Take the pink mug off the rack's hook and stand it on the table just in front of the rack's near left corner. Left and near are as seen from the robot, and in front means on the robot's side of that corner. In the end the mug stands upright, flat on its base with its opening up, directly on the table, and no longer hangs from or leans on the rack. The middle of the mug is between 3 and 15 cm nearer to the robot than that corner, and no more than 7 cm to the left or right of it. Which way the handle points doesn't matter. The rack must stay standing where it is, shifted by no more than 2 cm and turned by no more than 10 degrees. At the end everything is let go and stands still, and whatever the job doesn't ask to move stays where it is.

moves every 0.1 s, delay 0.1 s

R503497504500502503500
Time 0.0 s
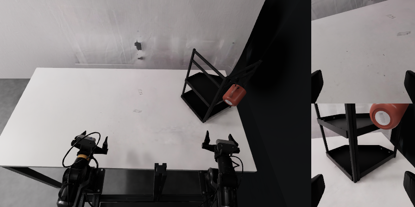C556 R577696342516520597599500484100 L430703344512539591596519479100

R506493508501505507500
R511488516502508512500
R514481522504510516500
R516477526506511518500
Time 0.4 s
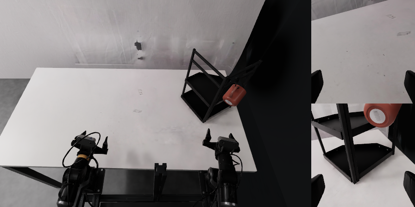C556 R580696344520522595597508478100 L430703344512539591596519479100

R517476528507511520500
R518477530508510520500
R518478531508509520500
R519479529508507519500
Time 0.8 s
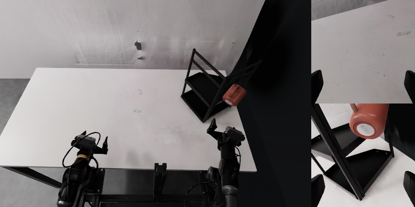C556 R585689354527522594589533467100 L430703344512539591596519479100

R518481526507505517500
R515484522506503515500
R509489515504500509500
R506492512503498507500
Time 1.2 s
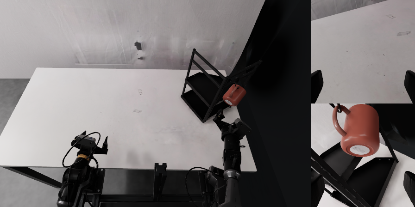C556 R591685360531521593579549463100 L430703344512539591596519479100

R504493511503498505500
R504493511503499506500
R504493510502499505500
R505494509502499504500
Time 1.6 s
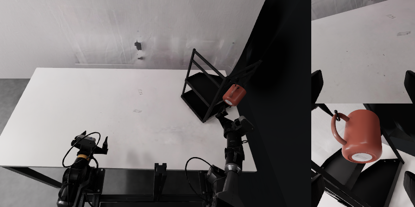C556 R593683363529520594575556465100 L430703344512539591596519479100

R505495509502499504500
R505495509502499504500
R504495508501500503500
R503496506
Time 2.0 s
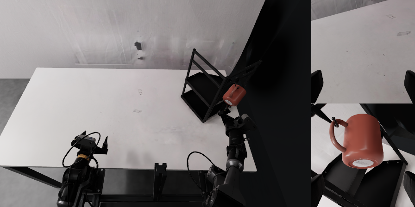C556 R595682366528519594572561466100 L430703344512539591596519479100

R501498504
R501499502
R501499502
R501499502
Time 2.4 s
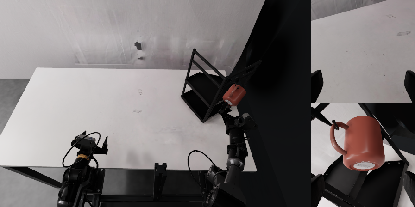C556 R595681366528519594571562466100 L430703344512539591596519479100

R501499502
hold
hold
hold
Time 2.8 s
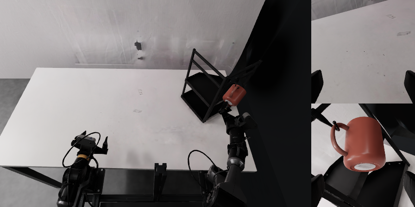C556 R595681367528519594571562466100 L430703344512539591596519479100

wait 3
R501503507
R503505514
R505506521
R506505526501500499500
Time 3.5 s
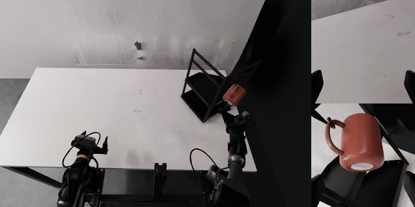C556 R596683369528521594571561465100 L430703344512539591596519479100

R506503527
R506502526502500498500
R504500518
R503498516
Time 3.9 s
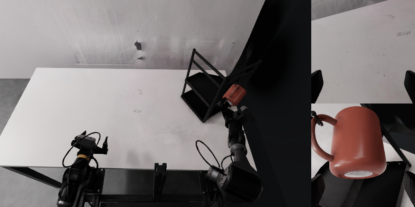C556 R598687378528523593571561464100 L430703344512539591596519479100

R503498514
R503498514
R502497510
R501497509
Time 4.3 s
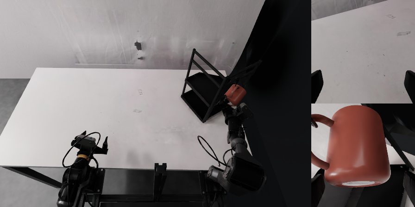C556 R600688382528523593571561464100 L430703344512539591596519479100

R501497509
R502497509
R502497509
R502497508
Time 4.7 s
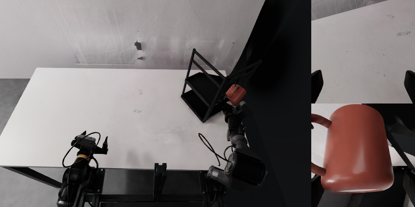C556 R600689385528523593571560464100 L430703344512539591596519479100

R501496506
R500495503
R499495501
R499496501
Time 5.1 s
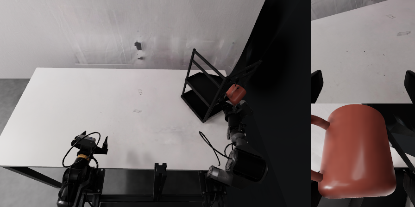C556 R601689386528523593571561464100 L430703344512539591596519479100

R499496501
R499496501
R499497500
R500498500
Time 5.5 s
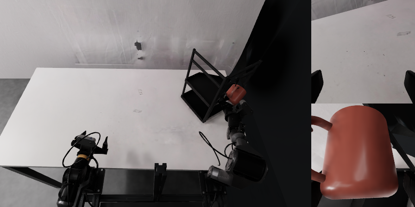C556 R601688387528522593571561464100 L430703344512539591596519479100

hold
hold
hold
hold
R499500500499500500460
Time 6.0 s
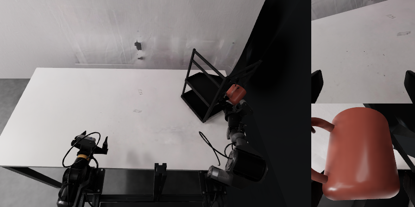C556 R601688387528521594571561465100 L430703344512539591596519479100

R499499500499500500460
R499499500499500500460
R498499500499501500460
R499494500500501500460
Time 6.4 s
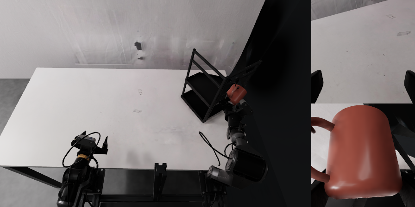C556 R601688387528521594571561465083 L430703344512539591596519479100

R500489500499500499460
R502486500
R503484501
R503485500
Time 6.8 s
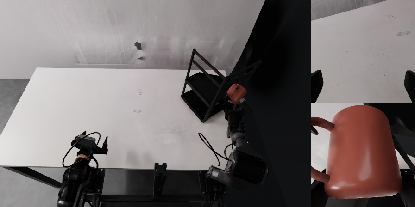C556 R601687387528523593571560463083 L430703344512539591596519479100

R504487499
R505489496
R506491494
R508492489
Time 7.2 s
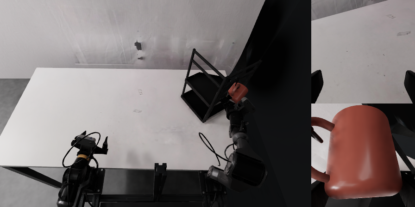C556 R602684387528523593571560464083 L430703344512539591596519479100

R509494486
R506496488
R505497489
R505496490
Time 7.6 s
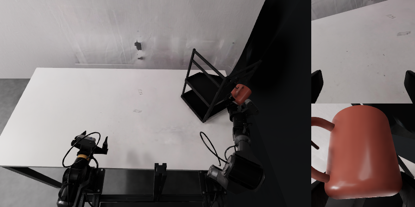C556 R604684383528523593571560463083 L430703344512539591596519479100

R505495490
R504495490
R503495490
R503495490
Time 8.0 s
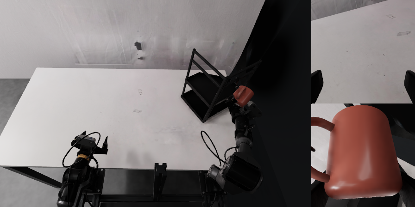C556 R606684381529523593571560463083 L430703344512539591596519479100

R503496491
R502496494
R500496496
R500496497
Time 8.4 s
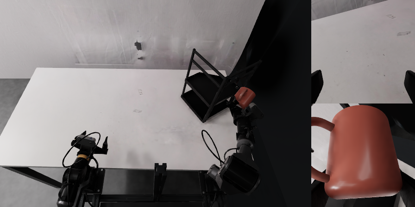C556 R607683379528523593571560464083 L430703344512539591596519479100

R500496498
R500496498
R499496498
R499497498
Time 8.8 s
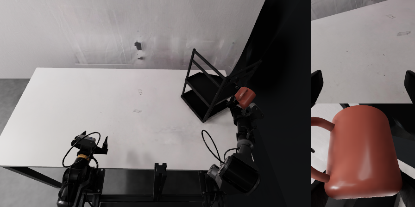C556 R607683378528522593572560464083 L430703344512539591596519479100

R500498499
hold
hold
hold
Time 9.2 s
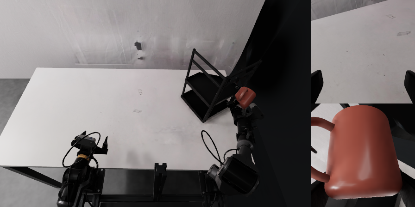C556 R607682378528522593572560464083 L430703344512539591596519479100

R499493494504502498490 L507494501498503498500
R498486487507503496490 L515488502495506496500
R493476478512504492490 L528478505491511494500
R490470472515505489490 L538472507488515492500
R484472472515503487490 L543472509488515491500
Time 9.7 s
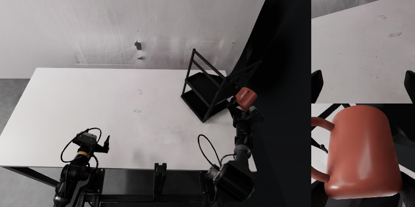C556 R605678373531512594574559468083 L435699345520543588595515471100

R479476476513501487490 L542475509488514491500
R478482481510499488490 L537479508489511493500
R476485485509497489490 L537480508489510493500
R475487487509496489490 L538480508489510494500
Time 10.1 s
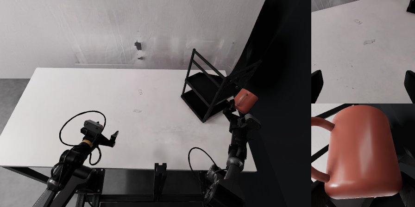C556 R598670365533494594582551475083 L447690348536551578590504456100

R473488488508495489490 L539480509488510493500
R473488488508495488490 L539480509489510493500
R472489489507494488490 L541480508489510494500
R473490489507494489490 L541480507490510494500
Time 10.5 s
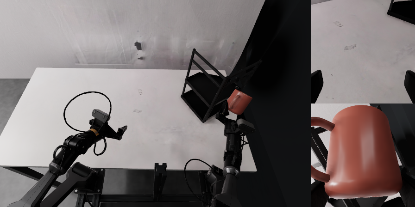C556 R589666361525482595590542485083 L459682351547556568585493447100

R473491491507493489490 L541480507490509495500
R473492492506492489490 L541481508490509494500
R473493493506492489490 L541481507490509494500
R471495496504492489490 L541481507490509494500
